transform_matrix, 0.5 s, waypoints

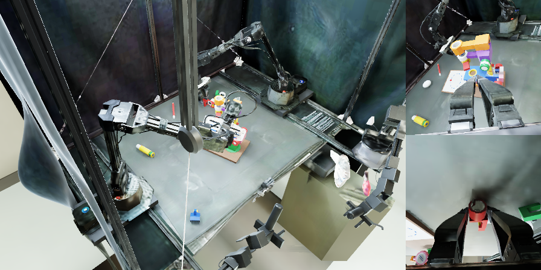R 265 -165 20, -26 -6 -96, 20 -98 0, 30. L -109 58 270, 61 -71 -35, -79 -55 -26, 0. Camera -682 661 1017, 54 -46 -71, -66 -75 0
right matrix: 0.943 0.205 -0.262 0.265 0.196 -0.979 -0.057 -0.165 -0.269 0.002 -0.963 0.020; gripper: 0.030
left matrix: 0.005 -0.793 0.610 -0.109 -0.436 -0.551 -0.712 0.058 0.900 -0.262 -0.348 0.270; gripper: 0.000

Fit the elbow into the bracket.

right matrix: 0.946 0.166 -0.278 0.270 0.181 -0.983 0.031 -0.166 -0.268 -0.079 -0.960 0.084; gripper: 0.000
left matrix: 0.004 -0.794 0.608 -0.109 -0.436 -0.549 -0.713 0.059 0.900 -0.262 -0.348 0.269
